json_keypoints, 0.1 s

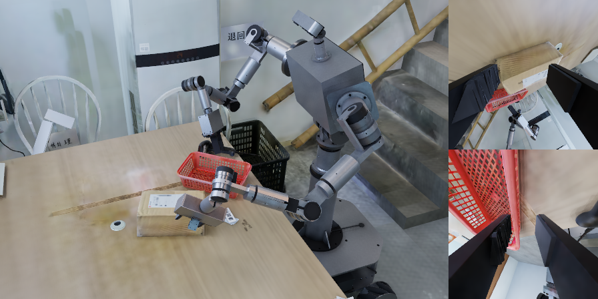R 324 -132 96, -12 48 -87, -60 -73 -32, 32. L 586 314 167, 15 -62 -77, 84 -33 43, 65. Camera 883 1474 1259, -28 -78 -56, -94 34 0
{"right": {"points": [338.0, -189.5, 200.8, 339.3, -112.9, 104.9, 308.2, -151.0, 88.1]}, "left": {"points": [568.0, 388.7, 259.3, 621.7, 300.0, 185.3, 549.6, 327.8, 148.9]}}

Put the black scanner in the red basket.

{"right": {"points": [318.6, -248.5, 219.8, 337.8, -155.7, 134.4, 289.6, -218.2, 99.3]}, "left": {"points": [567.0, 385.6, 257.1, 622.3, 298.1, 182.8, 549.9, 325.0, 146.4]}}
